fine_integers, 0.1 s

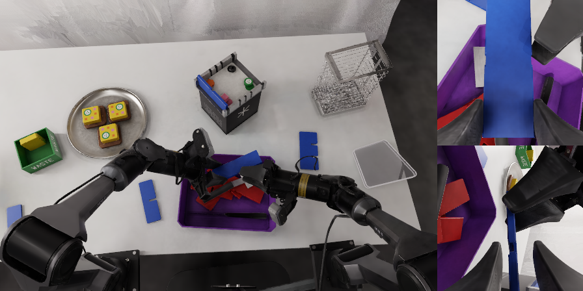R 214 -61 175, 33 89 -33, 20 28 94, 26. L 228 9 155, 1 -73 -68, -93 -26 27, 41. Camera -2 0 906, 38 1 -93, -4 -100 -2
21364,-6132,17475,5358,23868,17175,2584,22849,927,15487,19890,-13337,5901,4149

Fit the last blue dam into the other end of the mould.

22530,-4037,16376,5606,23813,16847,2600,22865,928,15496,19881,-13336,5886,0
